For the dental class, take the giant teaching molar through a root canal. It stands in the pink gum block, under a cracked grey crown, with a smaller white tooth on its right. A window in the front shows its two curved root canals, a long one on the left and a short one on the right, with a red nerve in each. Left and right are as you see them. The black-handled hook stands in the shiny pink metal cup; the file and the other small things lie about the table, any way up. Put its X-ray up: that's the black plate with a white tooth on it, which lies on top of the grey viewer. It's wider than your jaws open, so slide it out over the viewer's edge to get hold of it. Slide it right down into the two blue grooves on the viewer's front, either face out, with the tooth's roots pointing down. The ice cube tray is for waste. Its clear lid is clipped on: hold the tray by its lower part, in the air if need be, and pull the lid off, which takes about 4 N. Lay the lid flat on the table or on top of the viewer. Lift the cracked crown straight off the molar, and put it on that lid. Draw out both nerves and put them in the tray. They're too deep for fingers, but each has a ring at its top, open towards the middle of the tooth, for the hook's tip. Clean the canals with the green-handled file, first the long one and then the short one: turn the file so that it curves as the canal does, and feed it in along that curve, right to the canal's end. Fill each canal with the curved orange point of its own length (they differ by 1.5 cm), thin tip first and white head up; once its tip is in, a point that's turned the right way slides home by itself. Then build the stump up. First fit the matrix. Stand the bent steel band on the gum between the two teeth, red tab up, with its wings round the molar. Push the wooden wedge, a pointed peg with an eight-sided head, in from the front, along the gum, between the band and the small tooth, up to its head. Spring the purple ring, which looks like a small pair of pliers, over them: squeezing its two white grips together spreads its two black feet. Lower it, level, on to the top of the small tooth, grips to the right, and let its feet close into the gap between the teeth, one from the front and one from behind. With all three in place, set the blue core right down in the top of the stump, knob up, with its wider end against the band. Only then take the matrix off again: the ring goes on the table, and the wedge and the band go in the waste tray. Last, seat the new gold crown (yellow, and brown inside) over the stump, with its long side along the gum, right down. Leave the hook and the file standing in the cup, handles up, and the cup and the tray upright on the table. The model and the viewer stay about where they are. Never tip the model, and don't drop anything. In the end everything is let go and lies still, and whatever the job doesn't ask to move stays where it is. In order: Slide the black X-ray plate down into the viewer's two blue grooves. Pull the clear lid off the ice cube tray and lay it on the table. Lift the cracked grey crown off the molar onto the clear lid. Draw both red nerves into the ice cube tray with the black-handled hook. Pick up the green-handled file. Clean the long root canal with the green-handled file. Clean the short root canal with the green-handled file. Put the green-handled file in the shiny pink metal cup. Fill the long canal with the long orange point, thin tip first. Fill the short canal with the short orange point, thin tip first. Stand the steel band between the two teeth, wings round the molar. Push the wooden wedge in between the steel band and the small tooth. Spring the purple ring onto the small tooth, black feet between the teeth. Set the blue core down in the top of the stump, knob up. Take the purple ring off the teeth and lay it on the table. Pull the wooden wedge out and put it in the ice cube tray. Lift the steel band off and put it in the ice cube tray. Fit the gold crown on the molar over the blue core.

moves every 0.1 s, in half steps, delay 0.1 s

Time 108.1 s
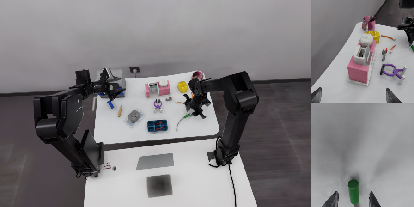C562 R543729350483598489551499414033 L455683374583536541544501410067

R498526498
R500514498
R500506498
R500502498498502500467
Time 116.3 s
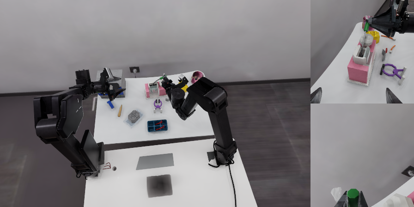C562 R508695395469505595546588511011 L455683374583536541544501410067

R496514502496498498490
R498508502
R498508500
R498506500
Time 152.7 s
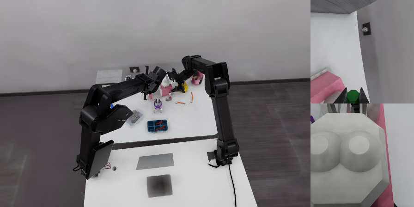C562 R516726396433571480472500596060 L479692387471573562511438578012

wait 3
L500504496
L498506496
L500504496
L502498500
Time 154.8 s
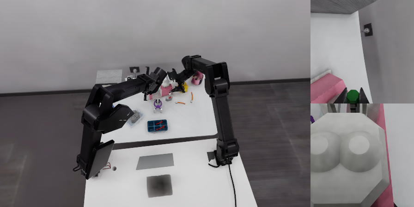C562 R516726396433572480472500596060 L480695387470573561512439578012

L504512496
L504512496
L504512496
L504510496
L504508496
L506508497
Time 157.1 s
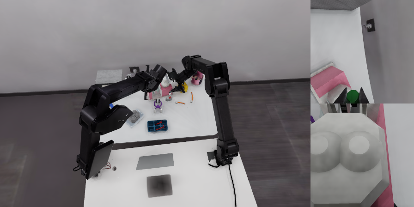C562 R516726396433572480472500596060 L481690385474576559511442580011

L481456508510496505490
L481462508510496505490
L483468508509496507490
L481470508509494507490
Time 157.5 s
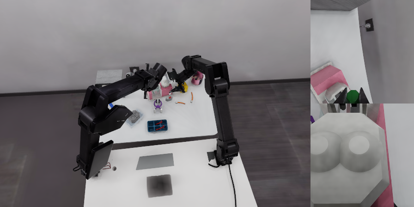C562 R516726396433572480472500596060 L481688385474576559511441580011

L481470508509494507490
L481470508509494507490
L483472508509494507490
L487480507508496505490
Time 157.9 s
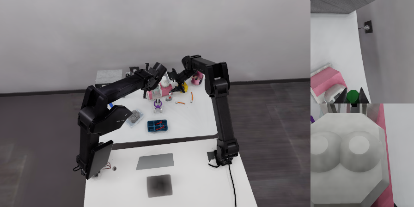C562 R516726396433572480472500596060 L480685385472574561511440579011

L492490503
L496496502
hold
hold
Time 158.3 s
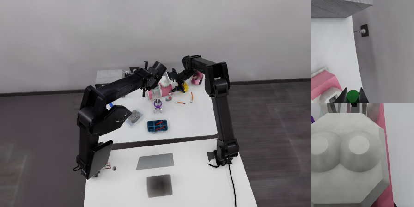C562 R516726396433572480472500596060 L479684386470573562511439578011

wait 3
L504508502500502496490
L506516505501504494490
L510524505501506494490
L510526503501506494490
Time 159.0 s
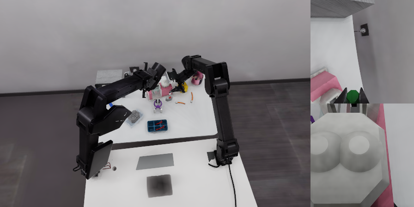C562 R516726396433572480472500596060 L479687386472573562511438578011

L510528501501504494490
L508530501499504494490
L508532499
L507534495494504499490
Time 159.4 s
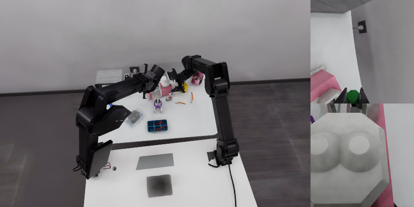C562 R516726396433572480472500596060 L479689387474571565510435575012

L507530493492504501490
L505526490492504501490
L505526490492504501490
L505526488490504501490
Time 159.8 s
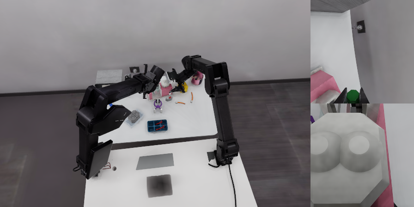C562 R516726396433572480472500596060 L479689388474571566510434575012

L507524489490504501490
L505524488490504501490
L507522489490504499490
L507522489490506499490
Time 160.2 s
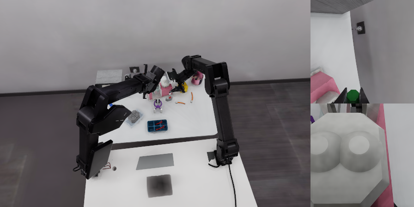C562 R516726396433572480472500596060 L479690388473571566509434575012

L507518489492506499490
L503512492494504501490
L501506494
L492494501
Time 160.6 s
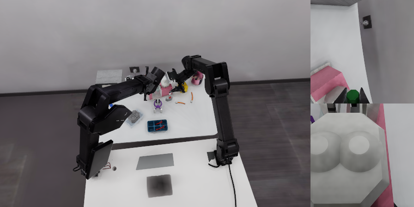C562 R516726396433572480472500596060 L481694386477575562511438578012

L492488503
L492490503
L492490503
L492490503
L492492503
L492494503
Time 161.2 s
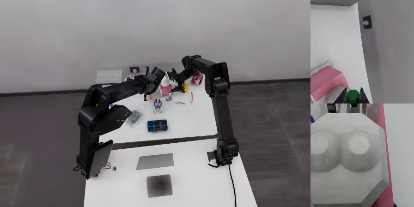C562 R516726396433572480472500596060 L481693386477574563511438578012

L492494503
L492494503
L492496501
L494496501
L496498502
hold
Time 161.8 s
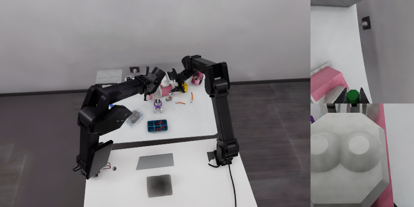C562 R516726396433572480472500596060 L481693386476574563512438577012

hold
L494502503
L491506505
L489508505500496502490
L489508505
L487508507
L487510507
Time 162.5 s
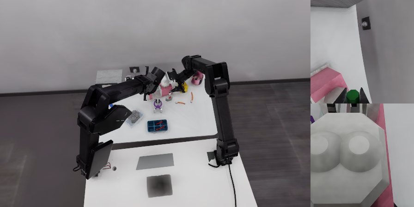C562 R516726396433572480472500596060 L480693386476574563512437577012

L487512507498496502490
L487514507
L487514507
L487514505498496502490
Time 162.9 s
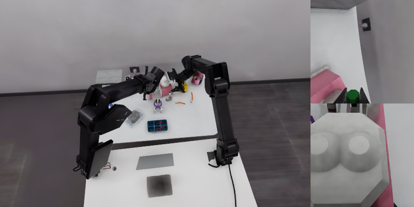C562 R516726396433572480472500596060 L479693387475574563511438577012

L487514505498496504490
L485514505498496504490
L485514505498496504490
L485514505498496504490
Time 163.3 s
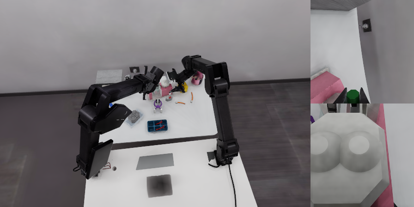C562 R516726396433572480472500596060 L479694388475574562510438578012

L483516504498496504490
L483516504498496504490
L483516504498496504490
L481516504498496504490
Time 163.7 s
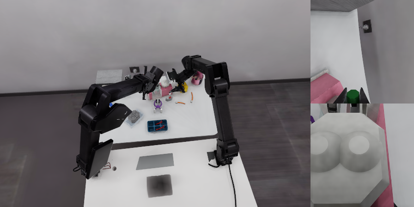C562 R516726396433572480472500596060 L478695389474574562510438578012

L484514502498496504490
L486512501498496504490
L486512501498496504490
L488512501498496504490
L488512501498496504490
